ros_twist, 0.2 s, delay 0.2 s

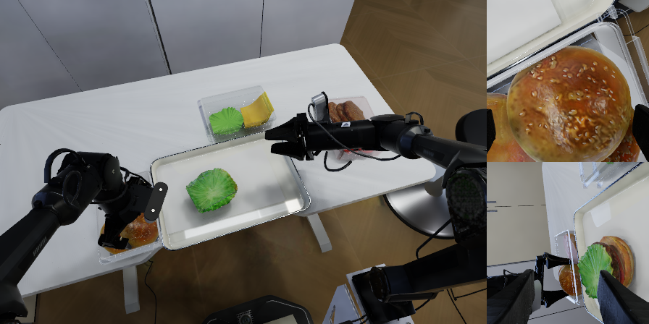R 330 -138 151, 35 88 -32, -12 -30 -95, 47. L 256 203 53, -5 5 -100, -92 38 7, 100. Camera 11 12 639, 50 -12 -86, -24 -97 0

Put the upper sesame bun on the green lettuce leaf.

right_twist: {linear: {x: 0.000, y: 0.000, z: 0.000}, angular: {x: 0.00, y: 0.00, z: 0.00}}
right_gripper: {position: 0.047}
left_twist: {linear: {x: -0.002, y: 0.000, z: -0.001}, angular: {x: 0.04, y: 0.01, z: 0.00}}
left_gripper: {position: 0.094}
